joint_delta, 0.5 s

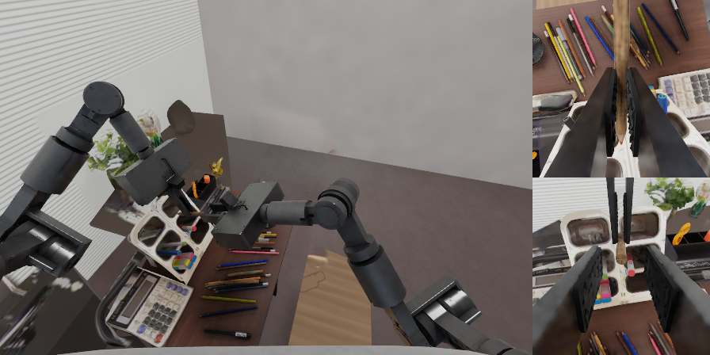R joints 140 -99 -120 -90 42 74 -13, 480 135 266, 41 79 -45, 89 -46 0, 30. L joints -142 -84 125 -88 -67 114 58, 514 205 239, -20 -41 -89, -89 45 -1, 6. Torso joints 177. Base. Camera 57 0 746, 76 -1 -65, -1 -100 0

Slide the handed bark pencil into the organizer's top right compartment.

R524488458571510437496494 L500500500500500500500495 B500500500
